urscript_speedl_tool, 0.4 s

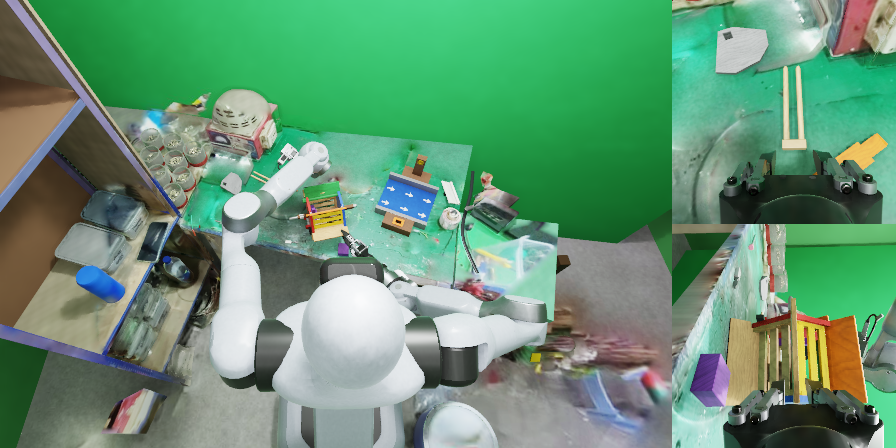R 33 1152 589, -63 0 78, 1 -100 0, 24. L -198 1200 831, -45 85 26, 49 0 87, 42. Camera 1247, 1 88 48, 100 -1 0

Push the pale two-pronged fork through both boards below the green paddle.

speedl(in_tool([0.000, 0.001, 0.025, 0.00, 0.00, 0.00]), a=5) # right
rq_move(197) # right
speedl(in_tool([0.000, 0.000, 0.000, 0.00, 0.00, 0.00]), a=5) # left
rq_move(132) # left
